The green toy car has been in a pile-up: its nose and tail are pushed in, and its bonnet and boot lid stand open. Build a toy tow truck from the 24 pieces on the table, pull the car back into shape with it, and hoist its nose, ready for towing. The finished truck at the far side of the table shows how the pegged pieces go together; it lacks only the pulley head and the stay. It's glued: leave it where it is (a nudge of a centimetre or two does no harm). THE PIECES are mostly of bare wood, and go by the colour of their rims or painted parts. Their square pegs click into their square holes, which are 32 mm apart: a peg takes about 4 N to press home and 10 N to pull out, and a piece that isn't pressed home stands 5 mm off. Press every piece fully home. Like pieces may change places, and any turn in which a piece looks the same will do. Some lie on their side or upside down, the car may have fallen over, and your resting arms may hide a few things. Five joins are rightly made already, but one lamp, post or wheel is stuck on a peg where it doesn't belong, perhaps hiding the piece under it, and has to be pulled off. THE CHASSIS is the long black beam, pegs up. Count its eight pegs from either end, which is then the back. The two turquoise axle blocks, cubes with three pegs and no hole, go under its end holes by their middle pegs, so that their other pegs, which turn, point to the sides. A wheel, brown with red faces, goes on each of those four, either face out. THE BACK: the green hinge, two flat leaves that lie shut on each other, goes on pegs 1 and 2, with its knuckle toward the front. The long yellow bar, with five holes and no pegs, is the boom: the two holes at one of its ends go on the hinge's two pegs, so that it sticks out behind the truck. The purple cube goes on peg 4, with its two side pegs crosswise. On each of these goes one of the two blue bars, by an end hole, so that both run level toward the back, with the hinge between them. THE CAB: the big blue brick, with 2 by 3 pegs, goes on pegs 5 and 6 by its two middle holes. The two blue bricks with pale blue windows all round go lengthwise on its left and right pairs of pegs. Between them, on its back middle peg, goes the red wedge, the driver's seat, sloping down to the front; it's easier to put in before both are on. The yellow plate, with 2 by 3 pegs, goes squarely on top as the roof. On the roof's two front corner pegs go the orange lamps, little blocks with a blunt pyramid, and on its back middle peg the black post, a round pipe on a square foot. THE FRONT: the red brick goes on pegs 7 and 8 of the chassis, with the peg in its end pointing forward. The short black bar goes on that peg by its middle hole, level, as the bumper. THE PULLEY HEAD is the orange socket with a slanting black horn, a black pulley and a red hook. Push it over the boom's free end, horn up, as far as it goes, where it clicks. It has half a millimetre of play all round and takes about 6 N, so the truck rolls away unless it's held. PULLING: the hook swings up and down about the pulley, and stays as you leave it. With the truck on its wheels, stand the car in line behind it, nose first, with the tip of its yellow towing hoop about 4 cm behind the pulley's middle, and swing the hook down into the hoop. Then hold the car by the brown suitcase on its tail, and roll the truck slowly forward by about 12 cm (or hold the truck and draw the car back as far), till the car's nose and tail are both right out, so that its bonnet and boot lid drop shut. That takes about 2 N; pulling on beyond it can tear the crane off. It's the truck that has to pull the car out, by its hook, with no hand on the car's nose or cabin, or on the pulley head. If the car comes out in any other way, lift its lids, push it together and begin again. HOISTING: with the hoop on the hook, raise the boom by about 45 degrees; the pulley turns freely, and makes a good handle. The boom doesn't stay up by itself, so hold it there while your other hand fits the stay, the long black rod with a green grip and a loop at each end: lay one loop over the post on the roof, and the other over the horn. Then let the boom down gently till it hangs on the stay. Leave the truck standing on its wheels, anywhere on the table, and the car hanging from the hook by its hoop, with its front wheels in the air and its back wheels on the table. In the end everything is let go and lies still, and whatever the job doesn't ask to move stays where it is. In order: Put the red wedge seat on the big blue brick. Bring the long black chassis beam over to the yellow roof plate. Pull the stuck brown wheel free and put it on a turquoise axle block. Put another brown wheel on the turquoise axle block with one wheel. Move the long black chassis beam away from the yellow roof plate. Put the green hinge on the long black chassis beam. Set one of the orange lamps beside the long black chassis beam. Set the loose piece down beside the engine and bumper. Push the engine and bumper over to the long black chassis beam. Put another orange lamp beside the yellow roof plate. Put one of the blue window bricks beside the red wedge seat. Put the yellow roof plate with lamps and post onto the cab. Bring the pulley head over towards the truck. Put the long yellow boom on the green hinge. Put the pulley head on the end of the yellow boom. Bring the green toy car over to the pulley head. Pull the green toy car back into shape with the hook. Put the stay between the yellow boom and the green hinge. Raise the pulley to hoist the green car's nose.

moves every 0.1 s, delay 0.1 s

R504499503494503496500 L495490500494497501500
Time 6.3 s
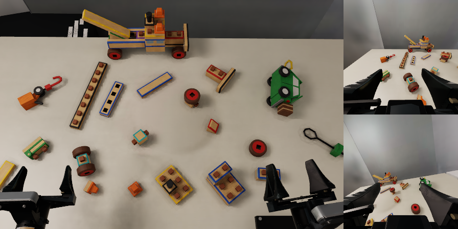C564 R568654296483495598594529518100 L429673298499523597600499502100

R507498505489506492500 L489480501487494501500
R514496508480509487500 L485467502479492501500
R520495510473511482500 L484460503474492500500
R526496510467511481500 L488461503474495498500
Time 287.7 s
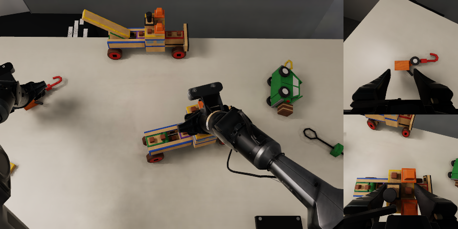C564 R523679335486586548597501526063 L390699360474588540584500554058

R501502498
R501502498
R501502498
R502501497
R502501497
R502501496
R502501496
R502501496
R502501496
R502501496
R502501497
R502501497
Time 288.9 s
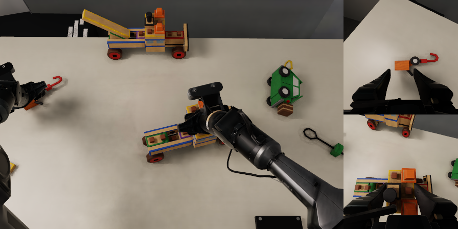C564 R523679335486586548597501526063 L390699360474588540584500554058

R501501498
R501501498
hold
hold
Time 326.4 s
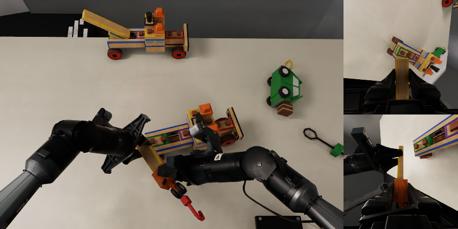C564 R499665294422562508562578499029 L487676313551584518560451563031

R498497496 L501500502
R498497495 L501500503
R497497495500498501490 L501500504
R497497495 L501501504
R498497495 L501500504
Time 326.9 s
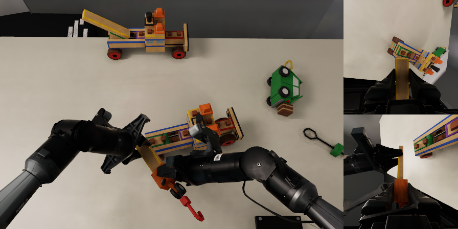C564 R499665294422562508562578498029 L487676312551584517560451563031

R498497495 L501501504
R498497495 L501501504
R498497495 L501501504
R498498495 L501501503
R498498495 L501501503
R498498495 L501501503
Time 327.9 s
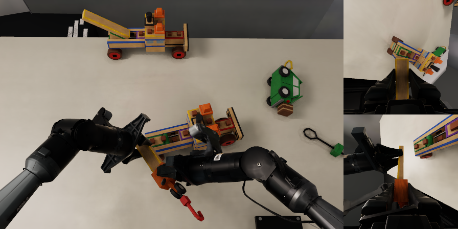C564 R499665294422562508562578499029 L487676313551584516560451563031

R499498497
R499499497
R499499497
R499499497
R499499497
R499499497
R499499498
hold
R500499499500499500515
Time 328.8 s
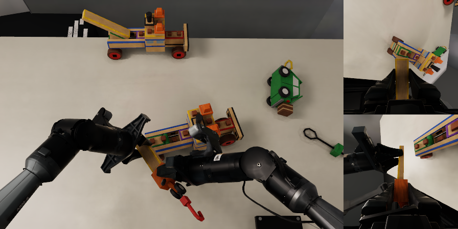C564 R499665294422562508562578499029 L487676312551584516561451563031

R500500499500499500515 L500500500500500500490
R500500499499500500510
R501504501 L498500500502503501490
R512496502 L498500500502503501490
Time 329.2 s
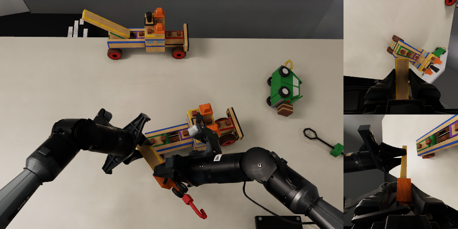C564 R498664294421561508561579501042 L488676312552584516558452565031

R523487503499500498500 L498500500502502501490
R531482525503501495500 L500498501505509503490
R534482548506503491500 L501496502507515505490
R537489567508505488540 L503494504511524508490
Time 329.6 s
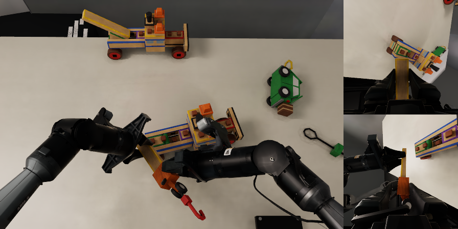C564 R504658297421561508562579502042 L488676313552584516561450562031

R540498576507507486540 L504493504514531511490
R545507577505507484527 L504493504516537512490
R550511576504507484508 L503492504517540513490
R556515571503506484500 L502494504517542514490
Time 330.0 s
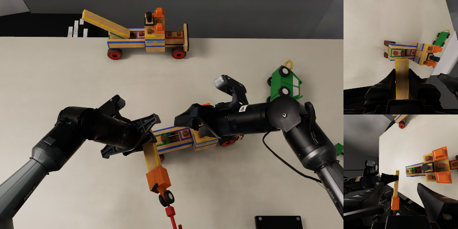C564 R515655322430569519571570503083 L490673315549586512581450530031

R561519568503507484500 L502496505518542514490
R566523562502507484500 L501499505517543514490
R570525559501507484500 L501501506517543514490
R574529553500507484500 L501505506516543514490
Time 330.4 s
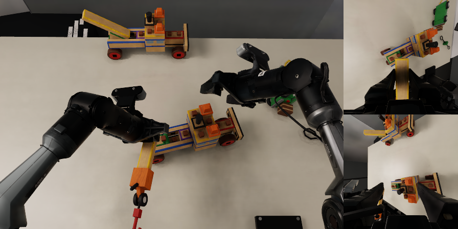C564 R533659344443578527581559500084 L492671318542590509590460480031

R576531548499507484500 L500507506515543514490
R579534541498507485500 L500511507515544514490
R581536537498507486500 L500513507514544514490
R583538531497506486500 L500514507513543513490
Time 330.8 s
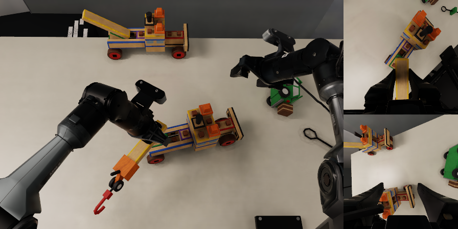C564 R556667361458585530589546494084 L493674320533594507573479435031

R585539526496506486500 L500514506512541512490
R582539519496506487500 L500513506510536511490
R580539514496505488500 L499513505508532510490
R569537509496504490500 L498518503505521507490
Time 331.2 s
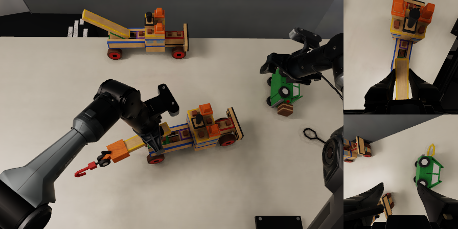C564 R581679370471591530593534487084 L494678323526596506540495408031

R559536506496504491500 L497523501503512505490
R537535505497503494500 L497518500501505503490
R520534506498502496500 L498511501501503502490
R511524505500501497500 L498504501502502502490
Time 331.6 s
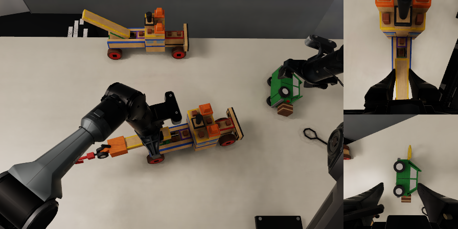C564 R596689372478593528595528483084 L494684323523597505527498404031

R509515503 L498502500
R507510500 L497502500
R506509499 L497502500
R506509498 L497501500
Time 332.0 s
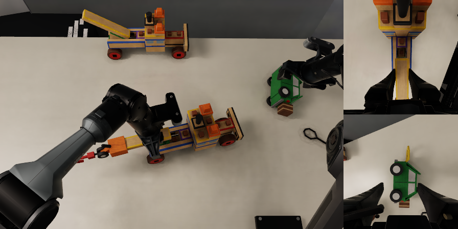C564 R597692374478593529595527483084 L494685323522597505526499404031

R506509498
R506508498
R505505499 L500498500
R504503499 L500498500
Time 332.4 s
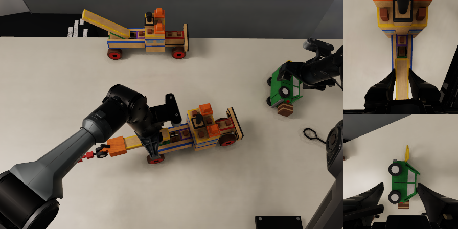C564 R597694374479594528595526483084 L494685323521598506526500403031

R503501499
hold
hold
hold
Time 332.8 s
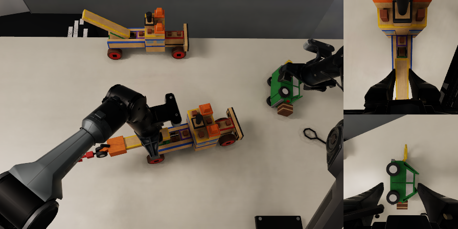C564 R598694373480594528595526482084 L494685323521598506526500403031

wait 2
L500503500
L501506500499500499490
L501508500
L501510500
L501510499
L502510499
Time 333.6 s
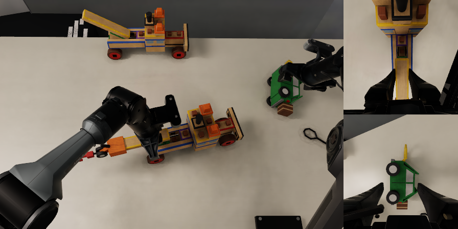C564 R598694373480594528595526482084 L493687323521597507525501403031

L502508499
L502506499
L502505499
L501505499
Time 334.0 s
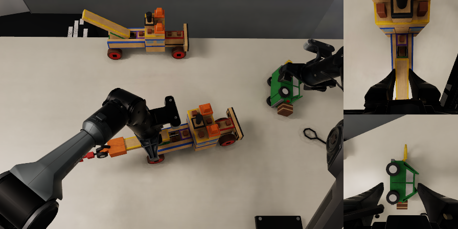C564 R598694373480594528595526482084 L493688323521597507525502403031

L501504499
L502505499
L502504499
L501502500
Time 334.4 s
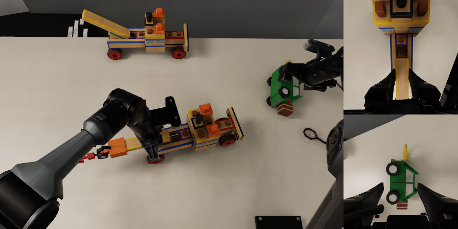C564 R598694373480594528595526482084 L494688323522597506525500403031

hold
hold
hold
L500502500
L500503500
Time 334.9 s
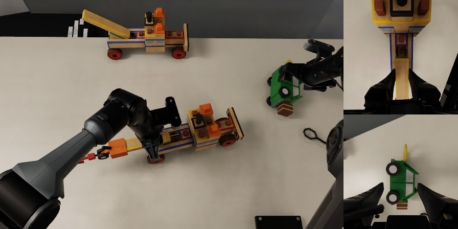C564 R598694373480594528595526482084 L494689323522597506525500403031

L500503500
L500503499
L496515494496501503490
L491527489493501506490
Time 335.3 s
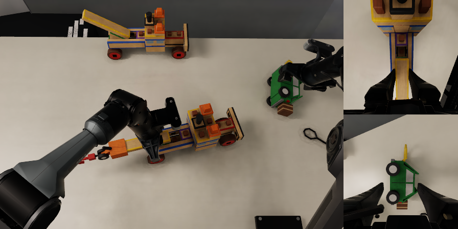C564 R598694373480594528595526482084 L494690323522597505525500403031

L487538485490501508490
L483548481488501510490
L484543482488501510490
L484539483489501509490
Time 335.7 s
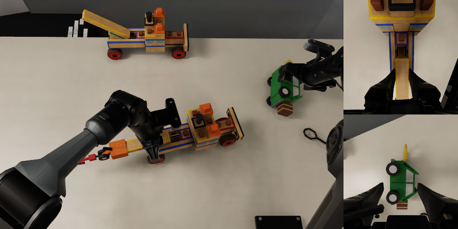C564 R598694373480594528595526482084 L494691323522597505525499403031

L484538483490501509490
L484538483490501509490
L491523490494501505490
L497507497498500502490
L499502499499500501490
L500499501500500500490
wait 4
R501500500
R502501501499500500500
R503502501
R503503502
R501510504
R498516505
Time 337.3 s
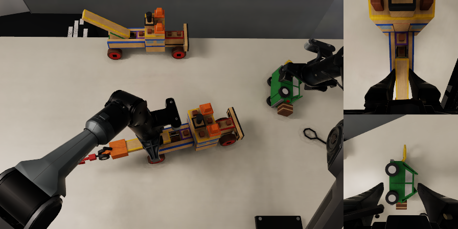C564 R599695373480594528595526482084 L494691323522597505525499403031

R497520507
R496521509
R495518507
R495514505
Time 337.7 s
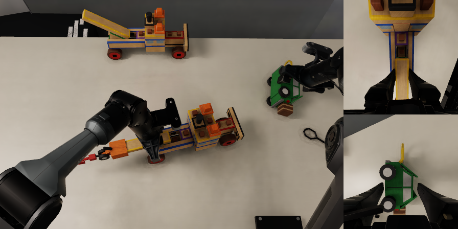C564 R599700375480594528595525481084 L494691323522597505525499403031

R494509503
R495506502
R495505502499499501473
R495505502499499501473
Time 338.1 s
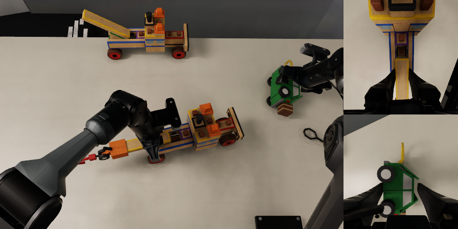C564 R599701375481594528595525481078 L494691323522597505525499403031

R496504502499499501485
R496505501499499501488
R497504501499499501488
R498504501500499501488
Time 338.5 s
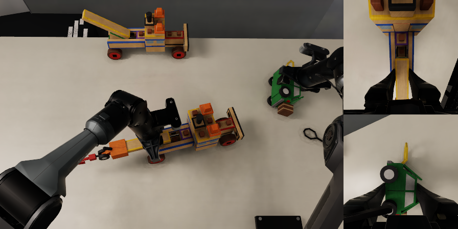C564 R599701376480594528595525482070 L494691323522597505525499403031

R498504500
R498504500
R499504500
R499503500
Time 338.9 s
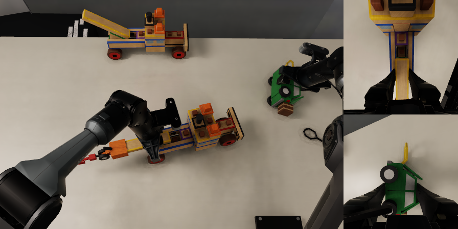C564 R598701376480594528595525483070 L494691323522597505525499403031

R499503500
R499503500
R499503500
R500503499
R500503499
R499488498499501499490 L500500500500500500515
R498473497 L500500500499500500515
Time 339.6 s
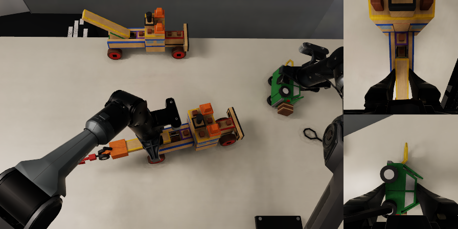C564 R598701376480594528595525483070 L494691323522597505525499403033

R494450489502498495490 L500500500500500500510
R492427482506494490490 L501497500
R491409477513489481490 L501497501
R491402475518485475490 L500498500
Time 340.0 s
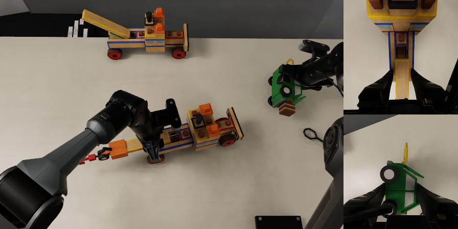C564 R596692372483595527597521487070 L494692323521598504525499403044

R492414482521481469490 L499484500
R495426492524478465490 L499471500
R494435500526476464490 L484455504503495498500
R492437504527475464490 L470446508505490496500
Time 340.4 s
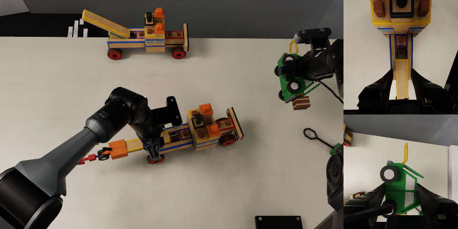C564 R591669366503590543599491511070 L494687323522597504525499403045

R486436506528474464490 L454446511508484495500
R481435506529473465490 L446450511509481494500
R473434504529471466490 L447459507509482495500
R467434502529470466490 L451467503508483496500
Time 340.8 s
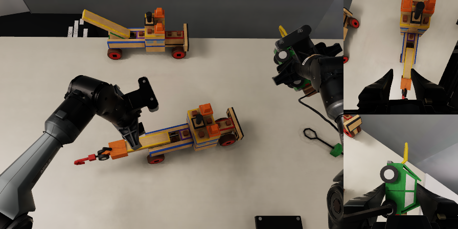C564 R585658367515573567581452534070 L480670326527595517540505408045

R459434498530469467490 L461476499506486497500
R452435494530468469490 L468481498505488498500
R445438487530467470490 L480489498503493499500
R440442481530467471490 L489495498501496500500
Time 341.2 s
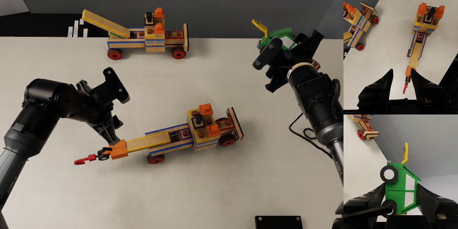C564 R571646367507549587544420541070 L468661327528592528553509416045

R433448472530465473490 L495499499
R428454465529464475490 L496500499
R427464458527463478490 L496500499
R449470467521475485490 L497500499
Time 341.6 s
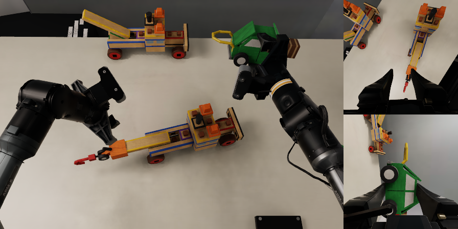C564 R550638359480527594502404528070 L467660327528592528554510416045

R449474463521476486490 L497500499
R446481454521473487490
R436487442522466485490
R435495435521463486490
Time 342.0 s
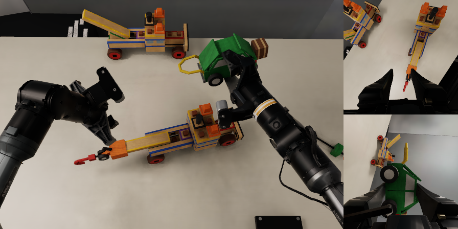C564 R531639347455518587478403509070 L466660326527592529555510417045

R438501431519463487490
R444511429515464489490
R449517430512465491490
R456527431507466492490
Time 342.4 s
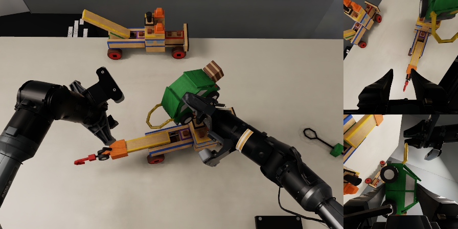C564 R512647326425518564464408484070 L466660326527592529555510417045

R461534433503468492490
R468546440497472491490 L507504495496495497500
R473554447492476491490 L514509489492491493500
R480556450489479491490 L524515480486484489500
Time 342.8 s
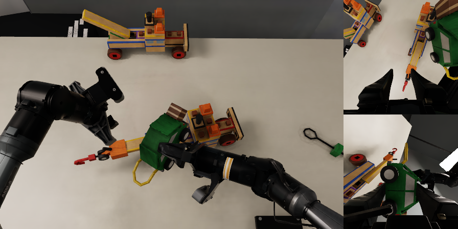C564 R500664305411529534461412473070 L466661326527592528558508419045

R484554452488480491490 L533518473482480486500
R489544455490482493490 L538520467478475484500
R492536458491484494490 L540520465475472484500
R495524465493487496490 L537518466475471486500
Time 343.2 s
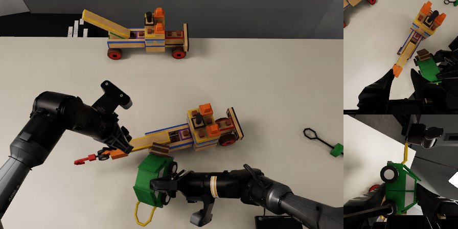C564 R496686289411545509454414479070 L475668316533593514575483436045

R497517471494490498490 L535517467476472488500
R497505482498493500490 L530517471479476491500
R497496491500496502490 L527516475482479492500
R497490497501498503490 L523518486489487494500
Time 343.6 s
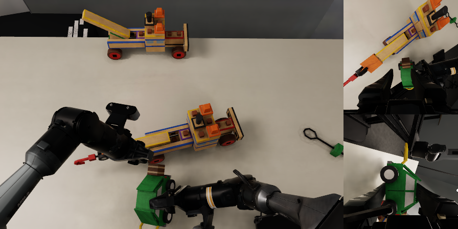C564 R496694280414551497451415481070 L484675305540592500587462469045

R497489498501498503490 L521520495495493496500
R497489498501498503490 L515514500499497497500
R497489498501499503490 L510508502
R497489500501499503490 L507503502
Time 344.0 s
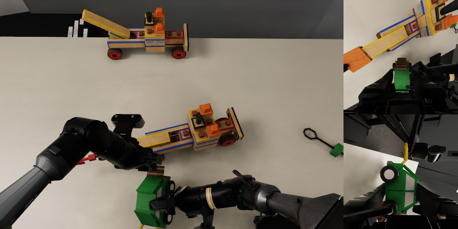C564 R496694280414551496451415481070 L488680302543590498588457479045

R497491501501500503490 L506502502
R498494501 L506502502
R498496502 L506502501
R499498502 L504501501
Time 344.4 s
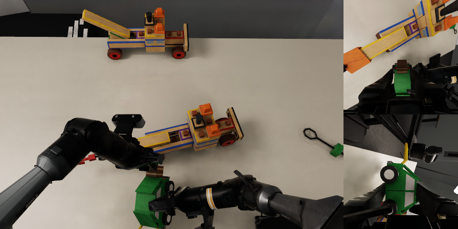C564 R495692279413549496453414480070 L489680302544590498588457479045

R499499502 L503501501
R499499502 L501500500
R499499502
R499499501
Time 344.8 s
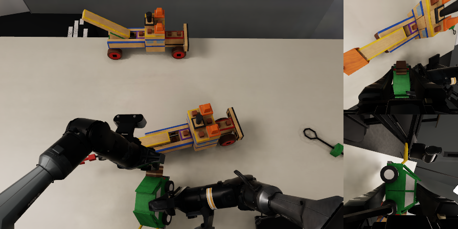C564 R495692279413549496453414480070 L490680302544590498588456480045

hold
hold
hold
hold
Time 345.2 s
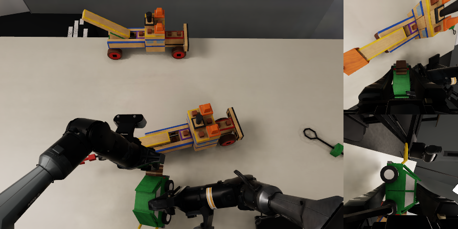C564 R495692280413548497453414480070 L490680302544590498588456480045

L504510500499501501500
L508519499
L510524499
L510524500
L508517501
